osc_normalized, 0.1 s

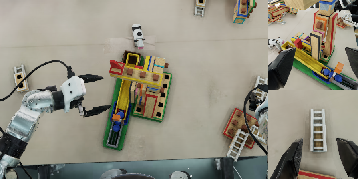R 322 -393 54, 67 -24 -70, -35 -94 -2, 54. L 306 81 193, 25 -92 -31, -96 -26 0, 78. Camera 78 5 928, 31 -1 -95, -2 -100 0

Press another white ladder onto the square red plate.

[0.006, -0.006, -0.024, 0.000, 0.000, 0.000, -0.36, 0.000, 0.000, 0.000, 0.000, 0.000, 0.000, -0.90]
